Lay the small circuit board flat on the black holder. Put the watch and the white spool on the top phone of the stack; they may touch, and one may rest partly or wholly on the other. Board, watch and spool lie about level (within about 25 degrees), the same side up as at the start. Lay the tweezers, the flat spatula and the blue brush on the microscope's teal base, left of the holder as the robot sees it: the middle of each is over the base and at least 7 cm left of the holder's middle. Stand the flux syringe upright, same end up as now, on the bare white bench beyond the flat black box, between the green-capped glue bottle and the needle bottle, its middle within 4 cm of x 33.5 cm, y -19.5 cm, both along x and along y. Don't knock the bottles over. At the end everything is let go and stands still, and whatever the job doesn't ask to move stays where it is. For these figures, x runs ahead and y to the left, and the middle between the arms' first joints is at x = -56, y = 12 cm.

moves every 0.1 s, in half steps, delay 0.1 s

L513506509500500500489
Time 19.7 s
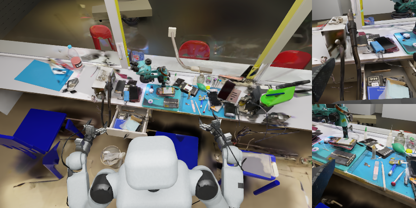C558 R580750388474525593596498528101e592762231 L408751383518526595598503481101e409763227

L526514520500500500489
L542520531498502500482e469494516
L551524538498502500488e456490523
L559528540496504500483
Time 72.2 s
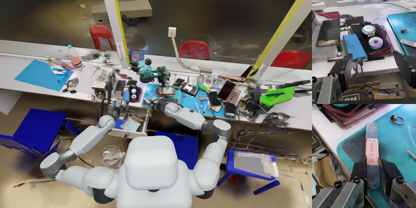C558 R485802445449564557575501566024e594733346 L440778435521550584597500475056e368732300

R498506498
R498504498
R498504498
R498504498
R500504498
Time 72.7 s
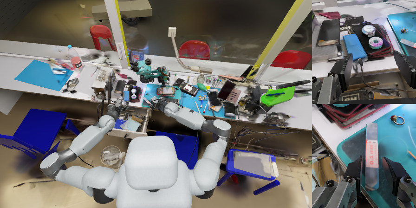C558 R485803445449564558575501566031e594734346 L440778435521550584597500475056e368732300

hold
hold
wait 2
R504484498
R506466498
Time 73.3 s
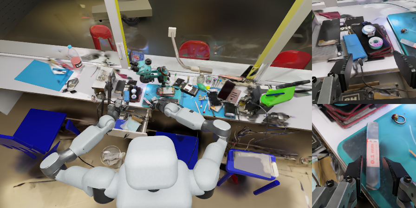C558 R485803444449564557575501566031e595733346 L440778435521550584597500475056e368732300

R522450494500500500491
R538442493502500500491
R555464490502504500494
R561482487502506502500
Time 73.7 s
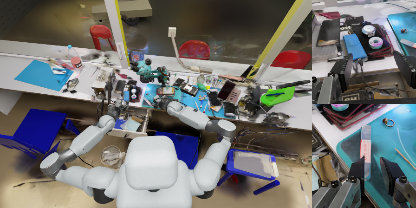C558 R491796443450564558575500566024e600730343 L440778435521550584597500475056e368732300

R565494483500508502500
R567500483500510500500e544484467
R563498483500512500500e540484467
R563500483500510500500
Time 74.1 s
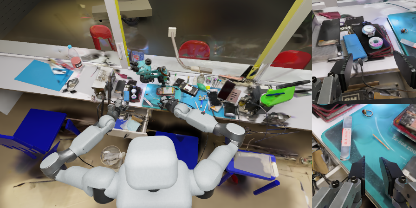C558 R506795441454564562580500560023e610727337 L440778435521550584597500475056e368732300

R563498483500510500500
R567500483500510500500
R565496483500510502500
R567498485500512500500
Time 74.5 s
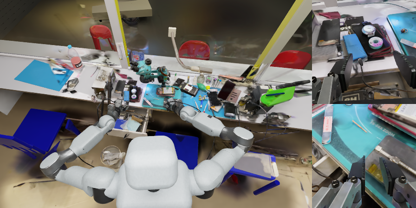C558 R520795438459564565584500554023e617725329 L440778435521550584597500475056e368732300

R565500485500512500500
R563498483500510500500
R567500485500510500500
R565498485500512502500
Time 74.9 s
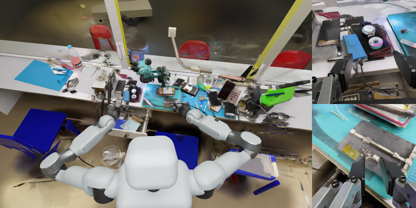C558 R536796435465564569589500546023e624723320 L440778435521550584597500475056e368732300

R565500485500512500500e525498454
R565500485500510500500e523498454
R567500485500510500500
R569498485500512500500
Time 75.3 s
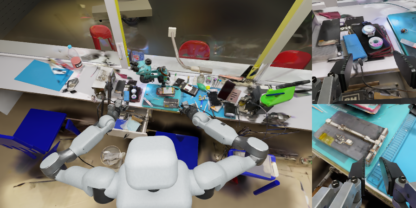C558 R548796433470564571592500539023e628721313 L440778435521550584597500475056e368732300

R565498485500512500500
R565498485500512500500
R565500485500510500500
R565500485500510500500
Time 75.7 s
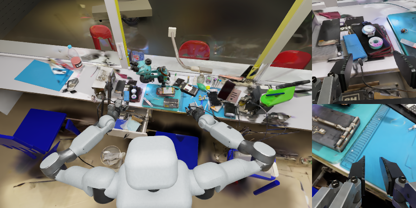C558 R564797429477564573595500530023e632717304 L440778435521550584597500475056e368732300

R559500488500510500500
R551500488500508500500
R543500489500506502500
R541500491e508496473
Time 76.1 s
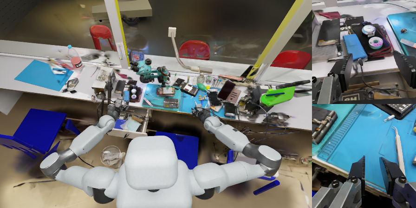C558 R575797427481564575597500525023e634714299 L440778435521550584597500475056e368732300

R539502491500504500500e506498477
R538500493
R520498497
R520496498
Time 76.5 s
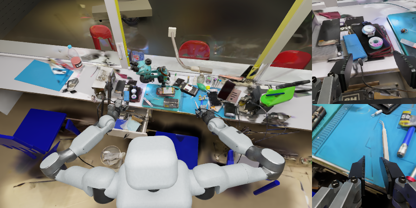C558 R581797426482564575597500523023e635713295 L440778435521550584597500475056e368732300

R520498498
R520498500
R516498499
R516498497
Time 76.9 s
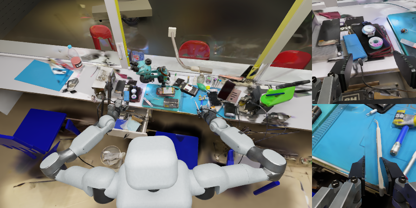C558 R583797425482564575597500523023e636712294 L440778435521550584597500475056e368732300

R518500499
R516500499
R518500497
R512500497
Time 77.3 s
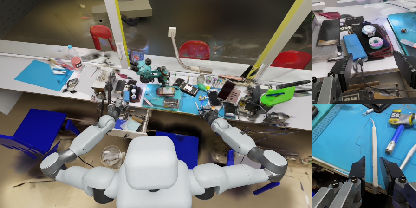C558 R586797425482564575597500523023e636712293 L440778435521550584597500475056e368732300

R506500500
hold
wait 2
R499510510
R498518522
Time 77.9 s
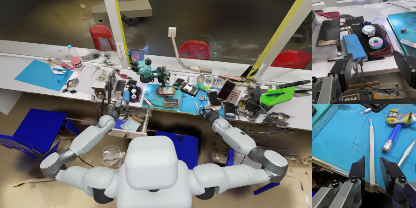C558 R587798425483564575597500523023e636712294 L440778435521550584597500475056e368732300

R494524529
R496526528500502500500
R498524522
R497522518
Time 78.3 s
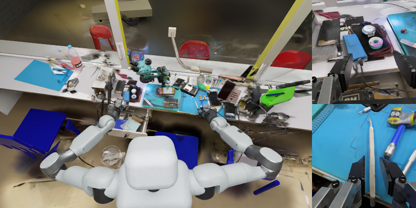C558 R586802430483564575597500522023e634716298 L440778435521550584597500475056e368732300

R499520512
R499518508
R498516504
R498514502
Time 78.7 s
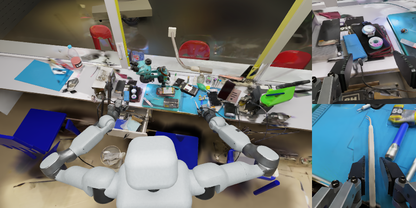C558 R586805432483564575598500522023e633718300 L440778435521550584597500475056e368732300

R498508500498500500477
R498504500498500500477
R498502500500500500487
R498500500500500500493
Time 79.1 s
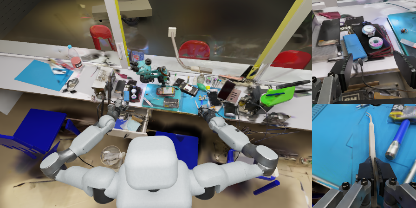C558 R586807433483564575598500522008e633719301 L440778435521550584597500475056e368732300

R498500500500500500493
R498500500500500500493
R496488500
R496476500
R498454502
R502438506
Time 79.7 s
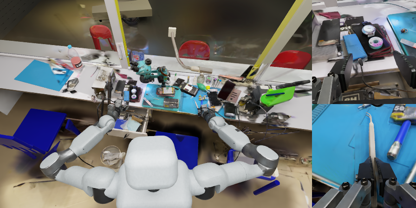C558 R586804432483565574598500522008e633718300 L440778435521550584597500475056e368732300

R500454506
R498478504
R498494500
R500494500
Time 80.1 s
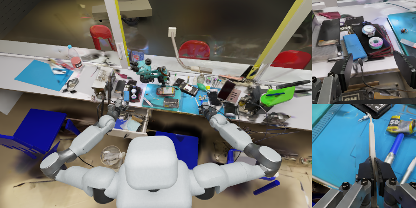C558 R586799433483564575598500522008e634716299 L440778435521550584597500475056e368732300

R500494500
R502496502
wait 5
R490486503
R478472504
R456460507500496500493
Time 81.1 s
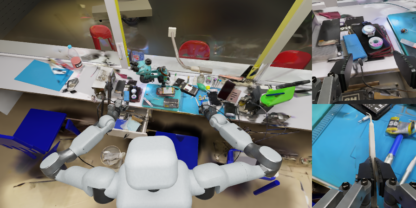C558 R585796433484564575598500521008e634716299 L440778435521550584597500475056e368732300

R442458508500492500493
R431462513502490502493
R427472514502490502493
R425486512500488500493
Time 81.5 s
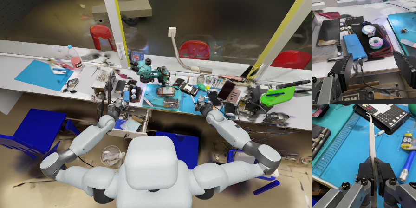C558 R573789435480564574596500527008e633717303 L440778435521550584597500475056e368732300

R423492512500486500493
R425496514500488502493
R427498514500488502493
R431500513500488500493
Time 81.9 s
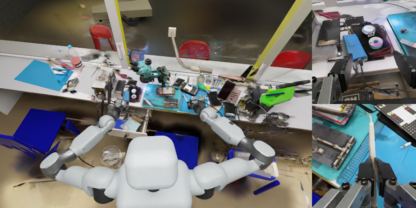C558 R560788437474564572594500534008e630720309 L440778435521550584597500475056e368732300

R431502513500488500493e478528534
R429504513500488500493e477526536
R429504513500490500493
R431504511500490500493
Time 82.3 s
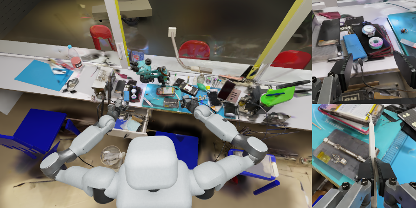C558 R546787440468564570591500542008e626724316 L440778435521550584597500475056e368732300

R429502511500488500493
R431504513500488500493
R431502513500488500493
R431504513500488500493
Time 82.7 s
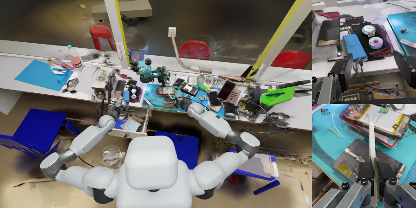C558 R531787443462564567587500549008e620727324 L440778435521550584597500475056e368732300

R431504513500488500493
R431504511500488498493e467496545
R431504513500490498493e465490547
R429500513500488500493
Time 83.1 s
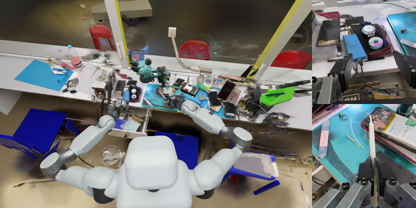C558 R517788445457564564583500556008e614728332 L440778435521550584597500475056e368732300

R431502513500488500493
R435506515500490500493
R433508513500490500493
R443516510500492498493
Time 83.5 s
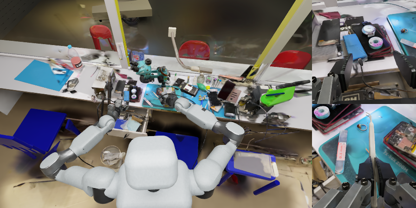C558 R503788448451563560578500563008e606728340 L440778435521550584597500475056e368732300

R453524510500494498493e464492533
R466534507e472492526
R476538506500496498493
R484540503
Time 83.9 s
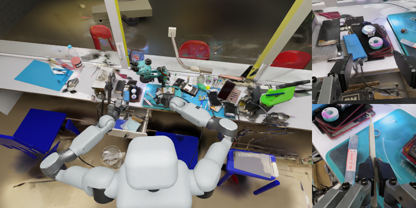C558 R494792450449563558575500566008e600728345 L440778435521550584597500475056e368732300

R490538501
R496528496
R496524496
R494522498
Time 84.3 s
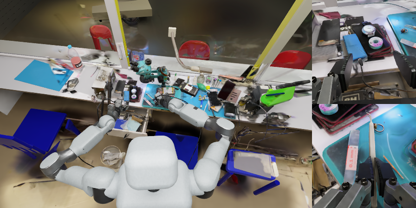C558 R492797450449564558575499567008e597729346 L440778435521550584597500475056e368732300

R496524496e494494506
R498522496e494492506
R498518498
R496514498
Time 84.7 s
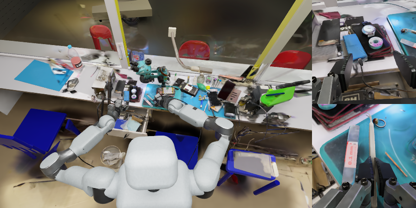C558 R492800450449564558575499567008e596729347 L440778435521550584597500475056e368732300

R496516498
R498520496
R498518496498500500514
R496512494498500500512
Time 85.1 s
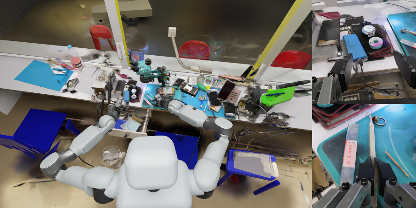C558 R492802451449564558575499567009e596729347 L440778435521550584597500475056e368732300

R496508496500500500510
R496506496
R496506494
R496506494
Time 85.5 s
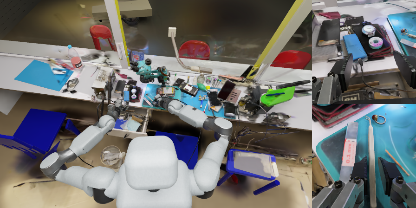C558 R492803451449564558575500566019e596730347 L440778435521550584597500475056e368732300

R496504496
R496502496
R498502498
hold
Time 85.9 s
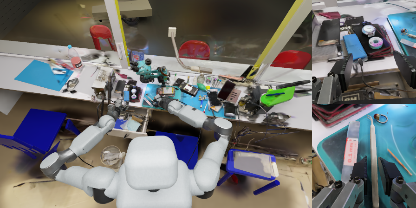C558 R491803450449564558575500567019e596730347 L440778435521550584597500475056e368732300

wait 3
R504482498
R506464498
R526448498500502500507
R542442497500504502507
R562464493502510502505
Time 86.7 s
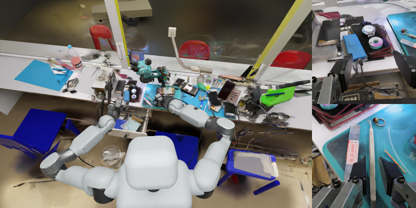C558 R494798448449564557575500566023e599728345 L440778435521550584597500475056e368732300

R570482493502516500500
R569498487500520500500
R567500487498522500500
R569500487498524502500
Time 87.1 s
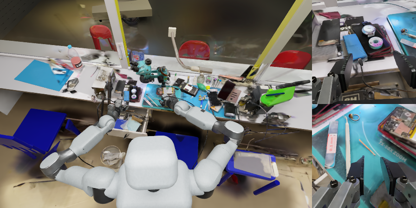C558 R511795447459564565584500554025e609726338 L440778435521550584597500475056e368732300

R569498489500524502500
R569500487500522500500
R569498487500522500500
R571498489500524500500
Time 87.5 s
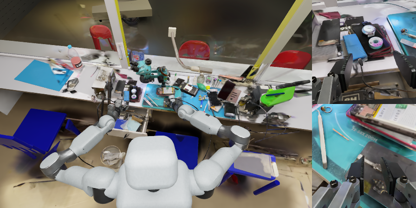C558 R524795445469564570591500541025e614727332 L440778435521550584597500475056e368732300

R569500487500524500500
R569500487500524502500
R571498489500524502500
R571500491500524500500e518512467
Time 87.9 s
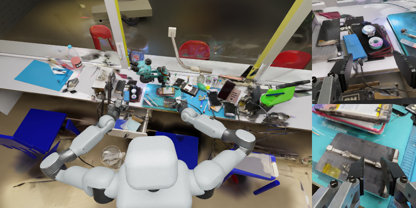C558 R539795443482564575597500523025e619727326 L440778435521550584597500475056e368732300

R570498491500524500500e516514469
R571500487500524502500
R573498488500524500500
R573500488500524500500
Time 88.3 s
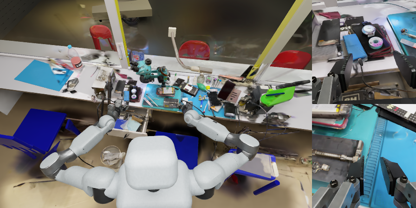C558 R554796441496564577600500506025e622728321 L440778435521550584597500475056e368732300

R571498491500524500500
R573502490500524500500
R571500491500524500500e508510475
R567500489500522500500e508512477
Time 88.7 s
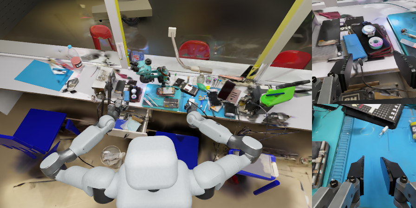C558 R569796439509564576599500488025e624728317 L440778435521550584597500475056e368732300

R560500492500518502500
R554498492500514500500
R552498494500512500500
R546500495500508500500
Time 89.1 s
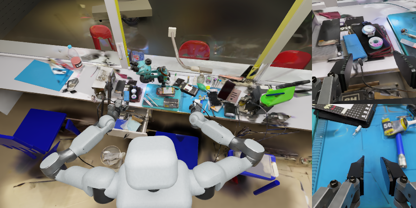C558 R580796437518564575597500477025e625728314 L440778435521550584597500475056e368732300

R542500497500506500500
R528498498
R524498498
R524498498
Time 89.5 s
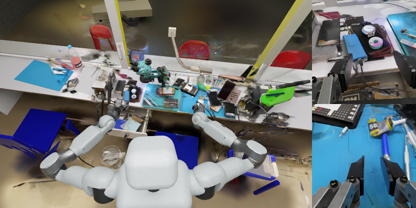C558 R586796436520564574596500474025e627727311 L440778435521550584597500475056e368732300

R524498498
R520498500
R520500498e501504490
R520500498e503504490
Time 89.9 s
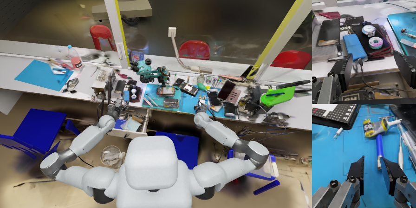C558 R589796436520564574596501474025e628726309 L440778435521550584597500475056e368732300

R522500498
R522498498
R518498499
R510498499
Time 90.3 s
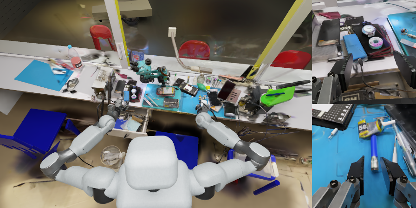C558 R591796435520564574596501473025e629726308 L440778435521550584597500475056e368732300

R506498502
R506498502
R506498502
R506498502
R504500500
hold
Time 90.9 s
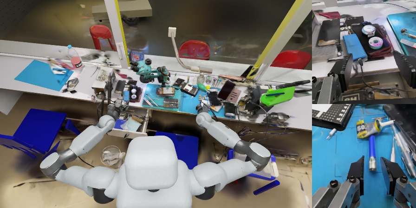C558 R592796435520564574596500473025e629726308 L440778435521550584597500475056e368732300

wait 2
R505508512500504500500
R508516523
R506522530500506500500
R510522531502508498500
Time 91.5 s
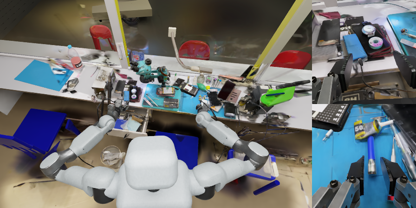C558 R594799439523564573595500470025e627728310 L440778435521550584597500475056e368732300

R506520526
R505520520
R503518516
R501518510
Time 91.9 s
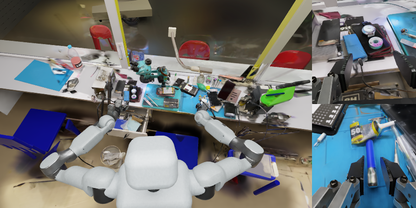C558 R595803443525564573595500468025e625731313 L440778435521550584597500475056e368732300

R498516506
R498516504
R496510500500500500475
R496506500500500500475
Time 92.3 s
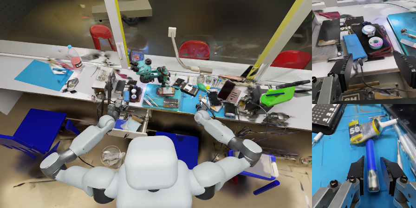C558 R596805444525564573595500468016e624732314 L440778435521550584597500475056e368732300

R494502500500500500485
R494502500500500500489
R496502498500500500489
R496502498500500500489
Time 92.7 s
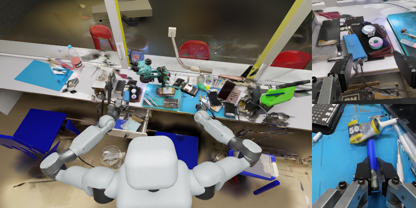C558 R596805444525563573595500468013e624732314 L440778435521550584597500475056e368732300

R496490500
R496478500
R496456500
R500436504
R498452506
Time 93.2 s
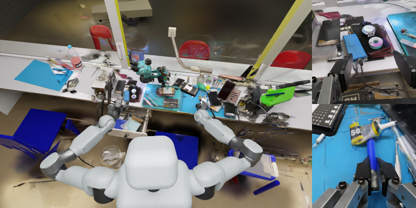C558 R595801443525564572595499468013e624731314 L440778435521550584597500475056e368732300

R498478506e502504494
R502496500e500508494
hold
hold
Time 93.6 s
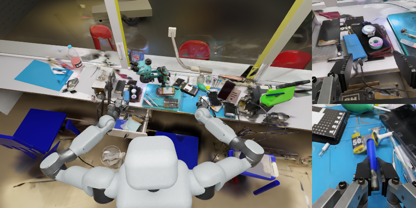C558 R595797444525564573595500468013e625731313 L440778435521550584597500475056e368732300

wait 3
R482492501500498500490
R466486503
R442482504500488502490
R430482505500482502490
